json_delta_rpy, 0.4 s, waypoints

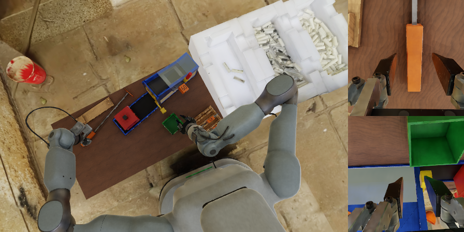R 353 -9 306, 57 21 -80, -35 94 0, 29. L 456 498 207, 2 -3 -100, -89 -45 0, 45. Camera 275 58 1493, 8 -4 -100, -38 -92 0

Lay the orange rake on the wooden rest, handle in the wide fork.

{"right": {"grip": 0.29}, "left": {"position": {"x": -0.6, "y": 0.9, "z": -22.4}, "rotation": {"roll": 0.0, "pitch": 0.1, "yaw": 0.5}, "grip": 0.00}}
